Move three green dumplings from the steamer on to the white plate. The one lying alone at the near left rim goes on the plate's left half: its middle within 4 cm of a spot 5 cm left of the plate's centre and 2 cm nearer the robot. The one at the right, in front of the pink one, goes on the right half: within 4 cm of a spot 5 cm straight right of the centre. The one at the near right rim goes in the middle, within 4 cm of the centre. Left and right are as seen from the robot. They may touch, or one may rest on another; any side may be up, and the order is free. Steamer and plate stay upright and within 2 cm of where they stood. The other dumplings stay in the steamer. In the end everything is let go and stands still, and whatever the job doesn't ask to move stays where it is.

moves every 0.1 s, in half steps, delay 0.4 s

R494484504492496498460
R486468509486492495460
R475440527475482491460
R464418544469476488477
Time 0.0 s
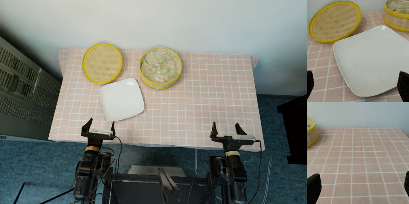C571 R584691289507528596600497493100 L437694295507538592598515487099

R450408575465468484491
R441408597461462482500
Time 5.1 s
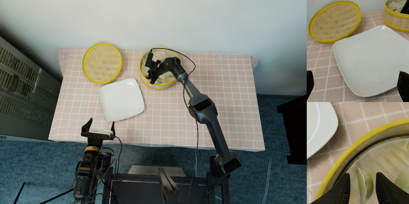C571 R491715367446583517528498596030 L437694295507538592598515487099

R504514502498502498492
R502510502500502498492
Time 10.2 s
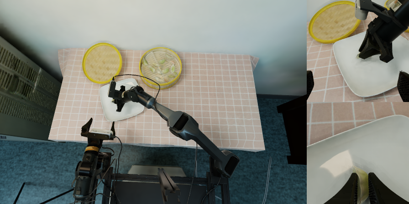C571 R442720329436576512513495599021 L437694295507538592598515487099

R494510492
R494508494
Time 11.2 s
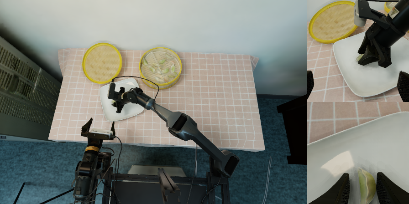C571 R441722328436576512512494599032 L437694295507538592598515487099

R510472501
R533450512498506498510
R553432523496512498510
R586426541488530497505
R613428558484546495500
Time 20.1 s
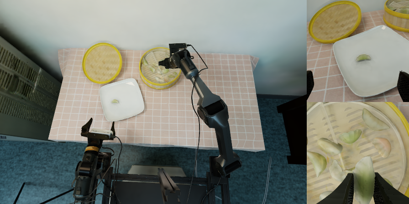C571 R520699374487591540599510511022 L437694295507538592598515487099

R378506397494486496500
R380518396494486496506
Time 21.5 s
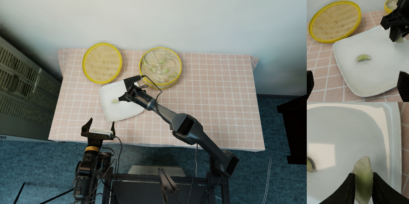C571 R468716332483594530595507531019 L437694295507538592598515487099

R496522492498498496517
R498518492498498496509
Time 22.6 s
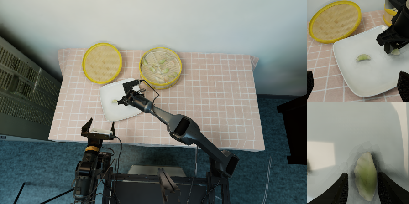C571 R466722331484594530595507531035 L437694295507538592598515487099

hold
R504484500
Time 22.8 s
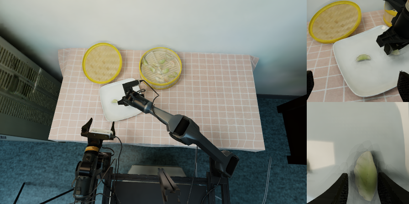C571 R466722331484594530595506531035 L437694295507538592598515487099

R506470498
R524444507502498498508
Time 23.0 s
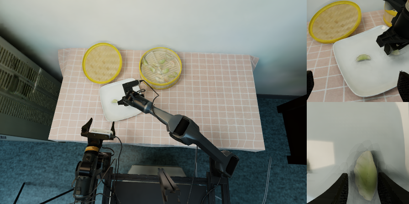C571 R466722331484594530595506531035 L437694295507538592598515487099

R541420518504494498508
R574410538508488494500
R607416558507486490500
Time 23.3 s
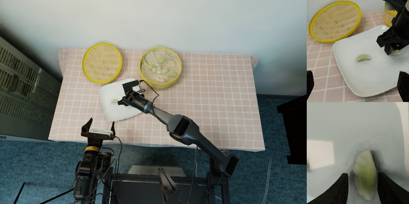C571 R466722331485594529595505531035 L437694295507538592598515487099

R632434573507484484500
R641448580507482482500
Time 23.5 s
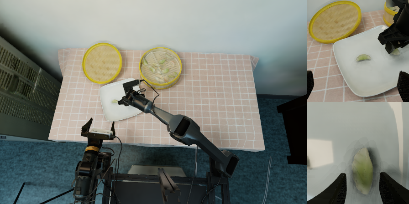C571 R468716331485594530595505532042 L437694295507538592598515487099

R643460580505482480500
R643468580505480480500
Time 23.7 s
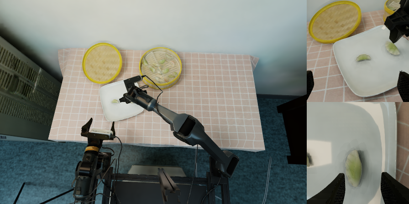C571 R475709335486594531593502536042 L437694295507538592598515487099

R640478576505480480500
R636484573505480482500
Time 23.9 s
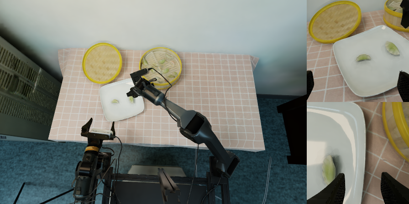C571 R486704342488594533592498540042 L437694295507538592598515487099

R622492565503482484500
R607498560503484488500
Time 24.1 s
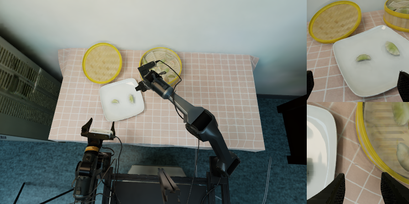C571 R497701349492594534589492544042 L437694295507538592598515487099

R585500549504488492500
R568502540504490494500
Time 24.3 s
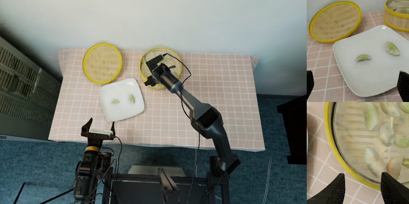C571 R509700356496594534587487548042 L437694295507538592598515487099

R548504529504492498500
R535506522502494500500
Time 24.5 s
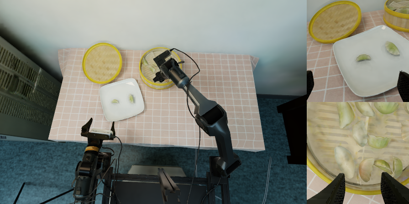C571 R519699361498594534584483552042 L437694295507538592598515487099

R519506513
R508502508
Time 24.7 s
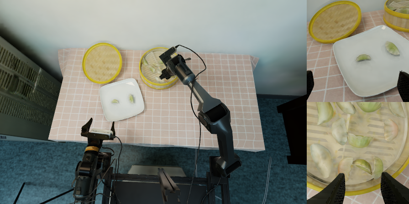C571 R525699364500594535582480554042 L437694295507538592598515487099

R500502506
R500502504
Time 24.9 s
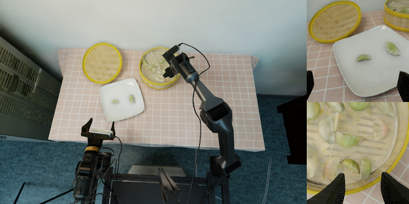C571 R529700366500594535581479555042 L437694295507538592598515487099

R500502504
R500502504
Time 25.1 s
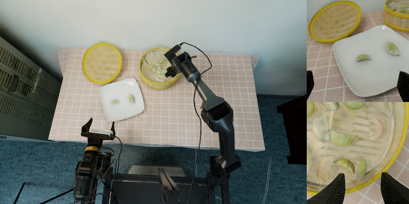C571 R530700367500594535581479555042 L437694295507538592598515487099

R500502504
hold
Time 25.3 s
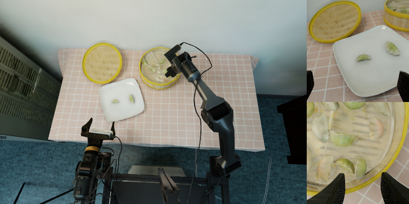C571 R530700367500594535581479555042 L437694295507538592598515487099

hold
hold
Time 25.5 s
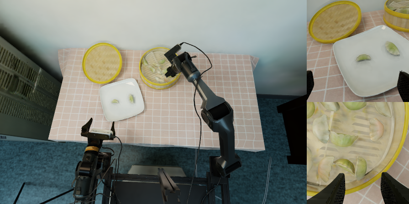C571 R529700367499594535581480555042 L437694295507538592598515487099

hold
hold
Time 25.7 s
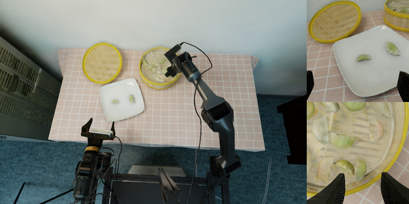C571 R529700367499593536581480556042 L437694295507538592598515487099

hold
R497514510498500500495
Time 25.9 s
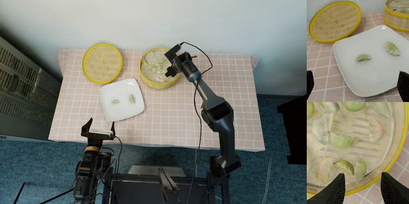C571 R530700367499593536581480556042 L437694295507538592598515487099

R493528520496500500495
R492546531496498500492
R492558532494498498492
R495560526494498498493
R499558520
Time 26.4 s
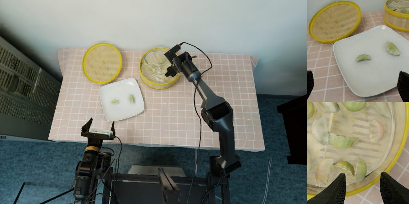C571 R529702369498594535581480556038 L437694295507538592598515487099

R505548512494500498500
R505540510494500498500
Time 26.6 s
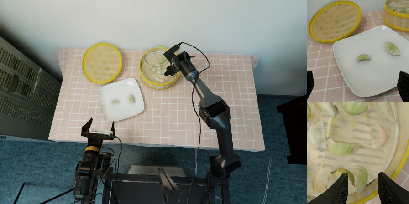C571 R528706371498594535580481556034 L437694295507538592598515487099

R508522502496500498500
R513514487494500496500
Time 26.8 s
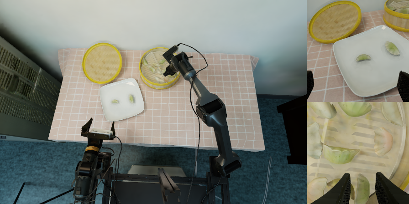C571 R528713373499595532580482557029 L437694295507538592598515487099

R513510483494500496500
R511504485
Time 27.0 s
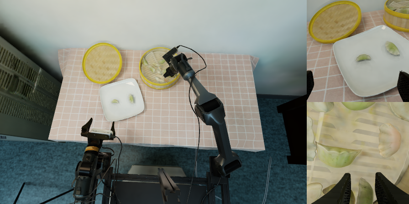C571 R528716374499595531580482558029 L437694295507538592598515487099

R509502489
R507502490
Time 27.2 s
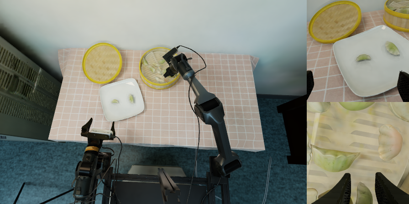C571 R529718374499595530580483558029 L437694295507538592598515487099

R508502492
R508504494
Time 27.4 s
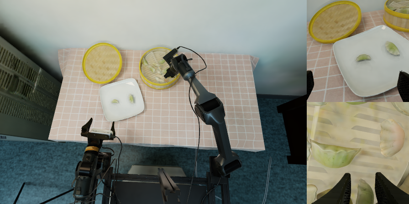C571 R529718373499596529580483558029 L437694295507538592598515487099

R508504494498500498495
R508502494498500498495
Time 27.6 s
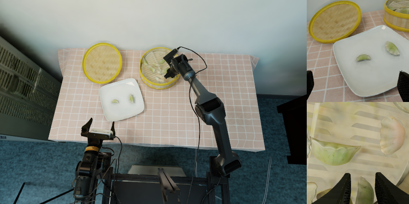C571 R530718373499596529580483558029 L437694295507538592598515487099

R506502494498502498492
R506502496498502498492
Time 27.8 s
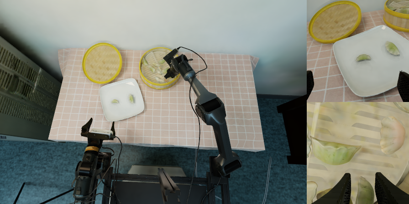C571 R530718373499596530579483558029 L437694295507538592598515487099

R504502496498502498492
R504500496498500498493
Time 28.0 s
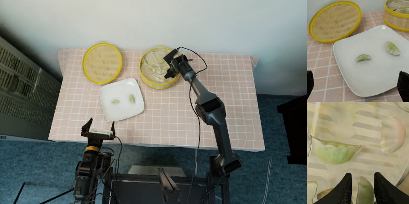C571 R530718372499596529579483558025 L437694295507538592598515487099

R502500498498500498494
R502500498498500500494
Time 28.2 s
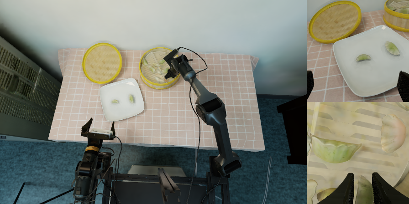C571 R530718372499596529579483558018 L437694295507538592598515487099

R500500500500500500495
R500500500500500500506
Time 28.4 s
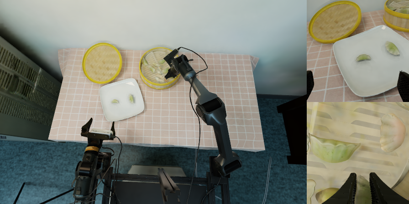C571 R530718372499596529579483558015 L437694295507538592598515487099

R498490500
R496482502502500502500
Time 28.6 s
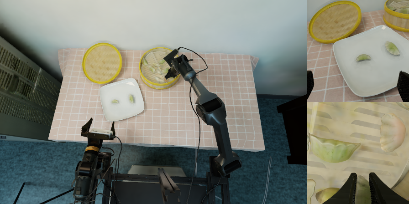C571 R530718372499596529579483558014 L437694295507538592598515487099

R492462504506500504500
R488444507510500505500
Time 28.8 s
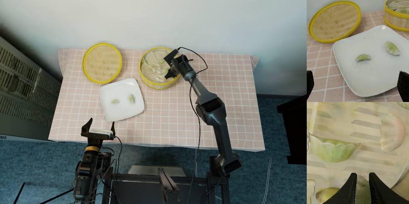C571 R530718372500596529579483558014 L437694295507538592598515487099

R480418505514500507500
R474400503519500509500
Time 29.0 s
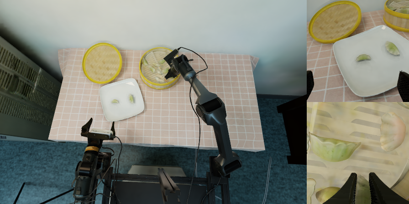C571 R531718372500596528579483558014 L437694295507538592598515487099

R468410494519500509500
R463424486518500507500
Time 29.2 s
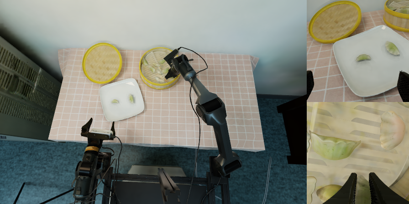C571 R531716371500596528580483558014 L437694295507538592598515487099

R469456488512498505500
R478478497508498504500
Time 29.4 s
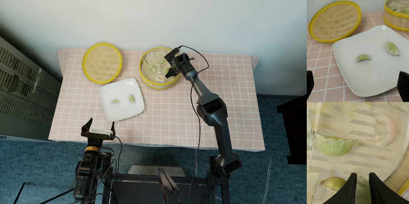C571 R530711371499595531580482557014 L437694295507538592598515487099

R486488505506498504500
R490488509506500504500
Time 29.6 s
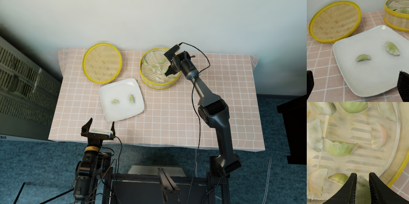C571 R528703370498594534580481556014 L437694295507538592598515487099

R490490509506500504500
R490488509506500504500
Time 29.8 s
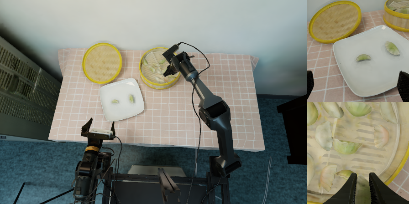C571 R526702368497594535580481557014 L437694295507538592598515487099

R490490509506500504500
R494490506506500502500
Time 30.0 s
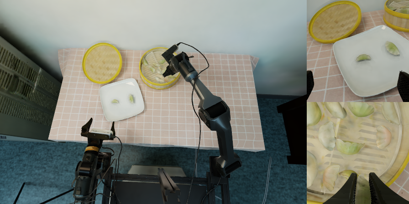C571 R526702368497594535580481557014 L437694295507538592598515487099

R496492506
R498494502
hold
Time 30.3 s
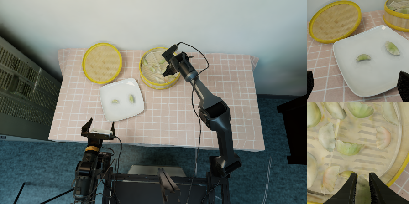C571 R526702369497593536580481557014 L437694295507538592598515487099

hold
R484498493500498502500
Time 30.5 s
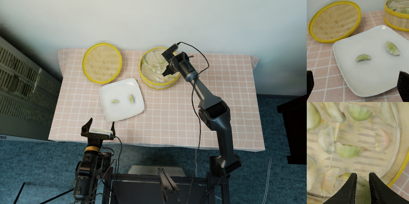C571 R526701370496593538580480556014 L437694295507538592598515487099

R469498486500498506500
R440496471501498510500
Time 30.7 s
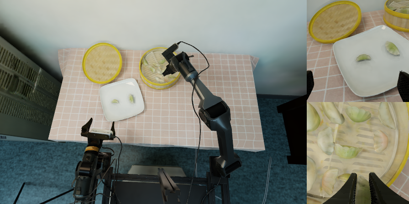C571 R526701370496592538580480556014 L437694295507538592598515487099

R418496460501496512500
R387498446499496516500
R366500437499494520500
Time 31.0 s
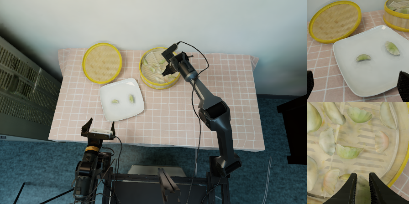C571 R525701369496592538580480556014 L437694295507538592598515487099

R354504430499494522500
R348506428499496524500
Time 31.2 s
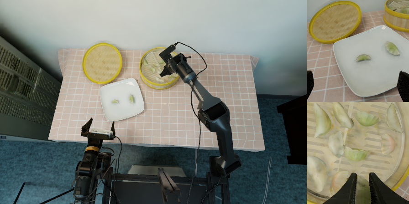C571 R518700367493592539580482557014 L437694295507538592598515487099

R348516428499496522500
R348524430499496522500
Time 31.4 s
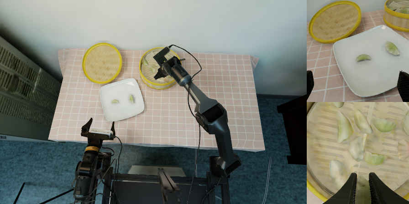C571 R511699363490591540580484558014 L437694295507538592598515487099

R354534434499496522500
R362540439499496520500
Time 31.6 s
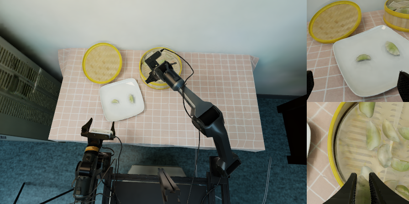C571 R498699357483590540580488559014 L437694295507538592598515487099

R379548449501496518500
R393554456501496516500
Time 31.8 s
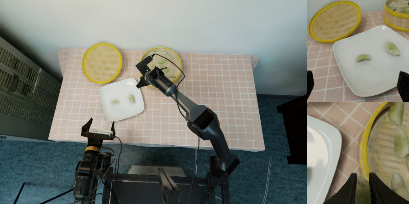C571 R482700350476588540579494561014 L437694295507538592598515487099

R416562467501498512500
R432566474
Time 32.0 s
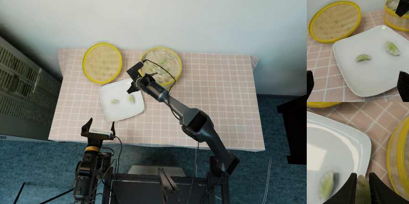C571 R470703344470587540579499562014 L437694295507538592598515487099

R455564484
R469560490
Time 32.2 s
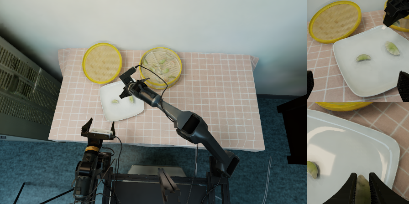C571 R461707339465585540578502563014 L437694295507538592598515487099

R482546497
R490536501
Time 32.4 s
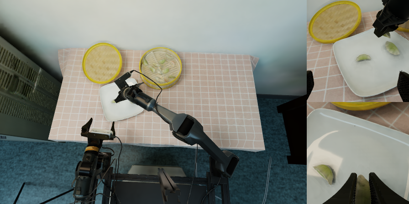C571 R455712337463584540577504563014 L437694295507538592598515487099

R494522502500500500519
R496512502500500500519
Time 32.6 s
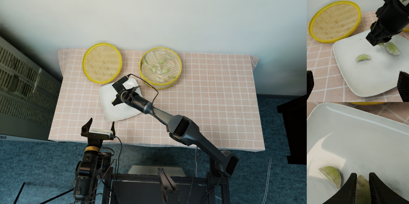C571 R452717335463584540577505563014 L437694295507538592598515487099

R500510500500500498510
R500510500
